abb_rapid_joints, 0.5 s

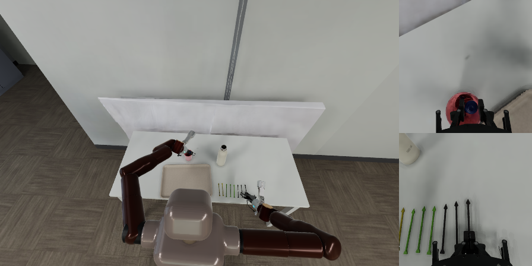R joints -9 95 -41 -118 103 -10 -11, 347 -347 19, 67 19 -72, -1 -96 -27, 3. L joints -88 25 99 -66 -108 45 20, 614 80 100, 44 -24 -87, -48 -88 0, 25. Camera -118 -35 1232, 63 4 -77, 7 -100 1
T_ROB_R: MoveAbsJ [-9.0,95.1,-41.2,-117.7,102.8,-9.9,-10.8], vmax, fine, tool0;
T_ROB_R: g_MoveTo 3.0;
T_ROB_L: MoveAbsJ [-87.5,25.1,99.2,-66.3,-107.5,45.3,20.0], vmax, fine, tool0;
T_ROB_L: g_MoveTo 24.7;

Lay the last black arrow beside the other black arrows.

T_ROB_R: MoveAbsJ [-9.1,95.1,-40.8,-117.6,103.0,-9.0,-10.9], vmax, fine, tool0;
T_ROB_R: g_MoveTo 15.6;
T_ROB_L: MoveAbsJ [-87.5,25.1,99.3,-66.3,-107.5,45.3,20.0], vmax, fine, tool0;
T_ROB_L: g_MoveTo 36.8;
